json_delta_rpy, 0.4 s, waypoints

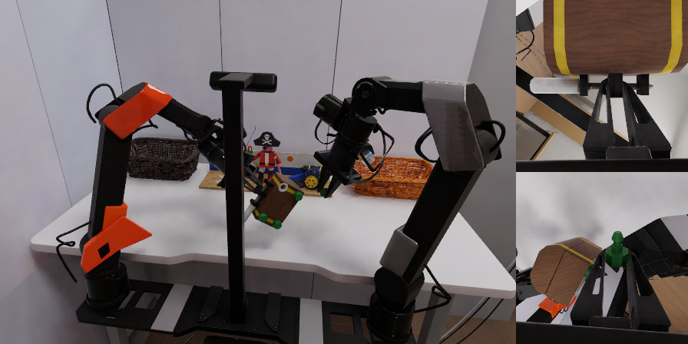R 132 -175 171, 16 30 -94, -70 -64 -32, 19. L 136 -19 165, -51 -78 -36, 23 -53 81, 12. Camera -556 -117 520, 90 13 -41, 14 -99 1

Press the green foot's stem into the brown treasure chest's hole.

{"right": {"position": {"x": -33.4, "y": 16.8, "z": 11.8}, "rotation": {"roll": 3.2, "pitch": -9.3, "yaw": 24.1}, "grip": 0.00}, "left": {"position": {"x": 0.1, "y": -0.1, "z": 0.2}, "grip": 0.00}}
